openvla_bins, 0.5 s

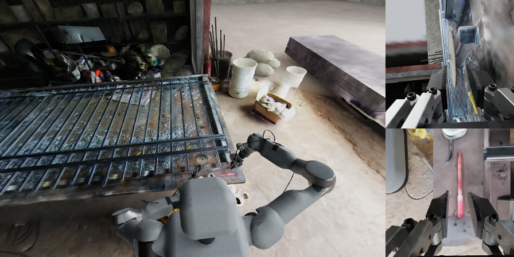R 285 284 1134, -31 69 66, -9 -71 70, 24. L 51 302 1210, 42 -59 69, 0 76 65, 22. Camera 1153, -3 -70 -71

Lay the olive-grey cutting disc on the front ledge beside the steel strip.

128 128 128 128 128 128 63 131 121 135 128 127 129 44
